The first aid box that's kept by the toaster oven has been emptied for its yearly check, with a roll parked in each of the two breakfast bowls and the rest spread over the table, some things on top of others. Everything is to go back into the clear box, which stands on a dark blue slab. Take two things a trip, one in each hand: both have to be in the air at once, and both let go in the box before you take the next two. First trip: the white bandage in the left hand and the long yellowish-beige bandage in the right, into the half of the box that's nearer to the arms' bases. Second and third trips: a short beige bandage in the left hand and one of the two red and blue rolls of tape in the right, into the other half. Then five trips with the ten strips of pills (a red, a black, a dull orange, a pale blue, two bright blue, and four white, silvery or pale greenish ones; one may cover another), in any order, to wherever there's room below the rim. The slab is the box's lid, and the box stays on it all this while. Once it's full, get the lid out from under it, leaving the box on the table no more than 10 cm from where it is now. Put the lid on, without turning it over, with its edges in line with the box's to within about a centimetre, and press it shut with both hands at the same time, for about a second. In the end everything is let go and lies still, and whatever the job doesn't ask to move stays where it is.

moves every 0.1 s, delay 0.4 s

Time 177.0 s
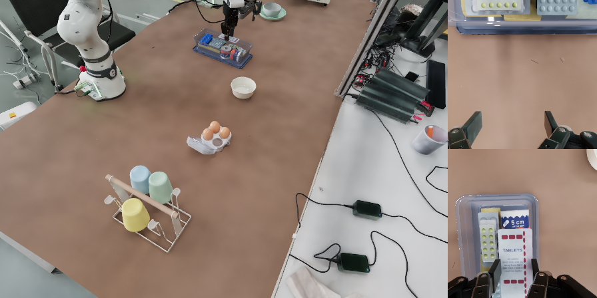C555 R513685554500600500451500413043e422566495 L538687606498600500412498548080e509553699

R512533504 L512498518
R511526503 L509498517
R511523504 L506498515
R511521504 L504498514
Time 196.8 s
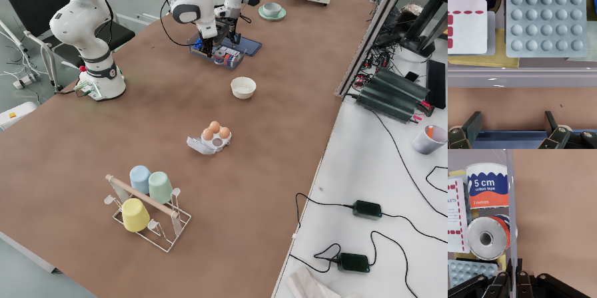C555 R488702538509598519452521415006e408557487 L509718577489598481412499547081e530575672

R501508504 L501498497
R501505504 L500498498
R501503504
R501501504
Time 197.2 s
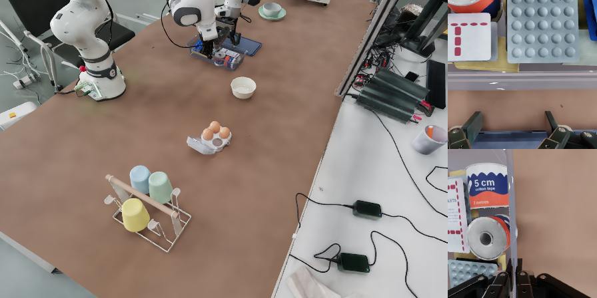C555 R489704538509598519452521415006e411558487 L509717576489597480412500548081e530575672

R500500503
R500501503
R499501503
hold
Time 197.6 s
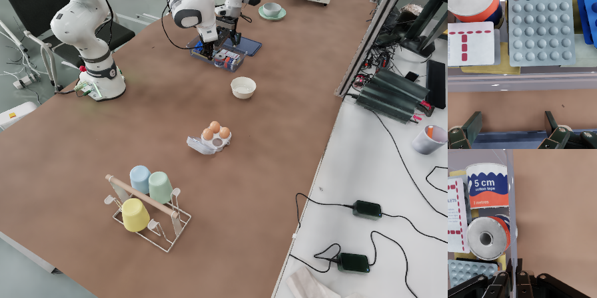C555 R489706538509598519452521415007e413559487 L509717576488597479413500549081e530575672

hold
hold
hold
hold
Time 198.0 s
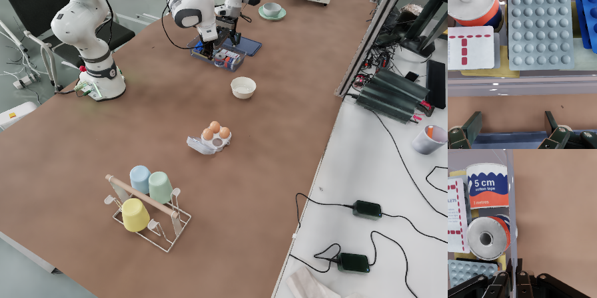C555 R489706539510598518452521415007e413559487 L509716576488597479413500550081e530575672

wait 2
R500500499500500500521 L500493500
R500500499500500500521 L501485500
R499493497500500500521 L504476501501502500485
R496487495500500500510 L508470502502505500485
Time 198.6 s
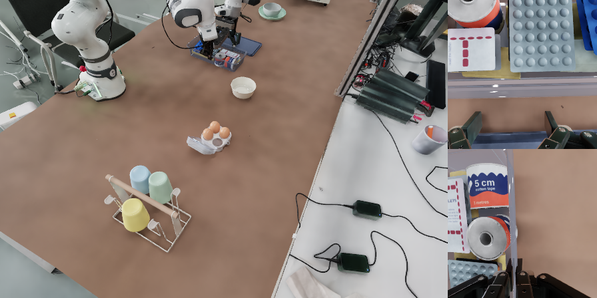C555 R489706539510598518452521415007e413559488 L509716576488597479413500550081e530575672

R493475492 L514473504503511499485
R489464489 L518479504504515499500
R485461497498499502500 L520488502504518499500
R481462506497499503500 L520494499504519500500
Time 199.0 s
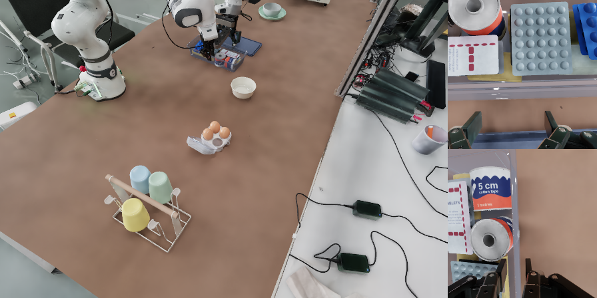C555 R490705540511598519452522415028e411558488 L510712575488597478414501552067e531574675

R479474521496499503537 L520497494504520501500
R480485534497500504537 L519499491504520502500
R482494542497500504536 L517501488503521503500
R485500545497500505523 L516503486503521504500
